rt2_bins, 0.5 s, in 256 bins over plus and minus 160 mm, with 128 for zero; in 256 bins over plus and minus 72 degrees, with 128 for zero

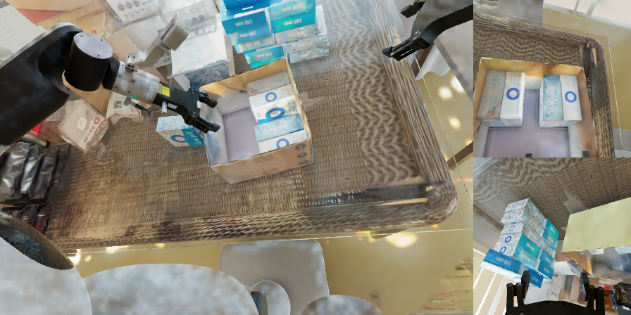R 470 -397 319, 47 44 -77, -83 51 -22, 69. L 419 -20 241, -4 -59 -80, -97 -16 17, 68. Camera 107 -211 718, 37 25 -89, -2 -96 -28

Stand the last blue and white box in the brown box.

0 128 128 128 128 128 128 0 127 140 146 128 128 128 0
